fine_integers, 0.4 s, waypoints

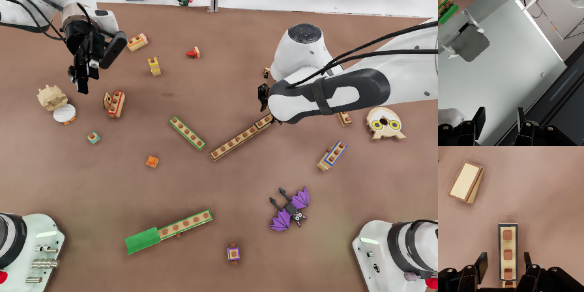R 415 -189 65, 0 0 -100, -80 -60 0, 53. L 334 288 332, -94 -34 9, 31 -69 66, 46. Camera 5 1 790, 37 -2 -93, 2 -100 3
41539,-18921,6467,28056,-14075,65,5276,33405,28775,33183,16940,-3202,-16261,4614

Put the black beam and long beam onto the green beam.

41336,-18973,4351,28035,-14186,-31,5307,33387,28783,33169,16943,-3219,-16275,4685
